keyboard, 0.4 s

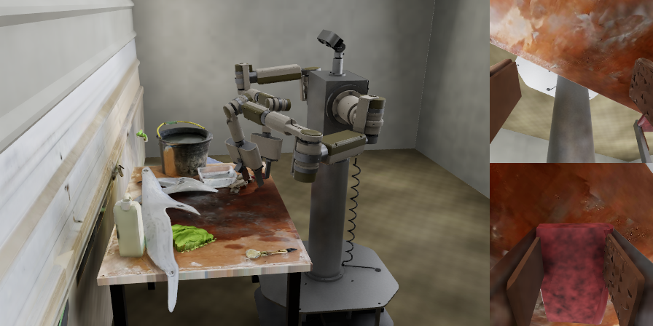R 77 695 1761, -7 99 -8, 75 0 -66, 33. L 32 634 1551, 28 93 21, -64 2 77, 71. Camera 835, 0 34 94, 100 0 0

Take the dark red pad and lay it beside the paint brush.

R> a12 r53 s66 k2 j2 x33 L> a4 r49 w77 k1 q9 j2
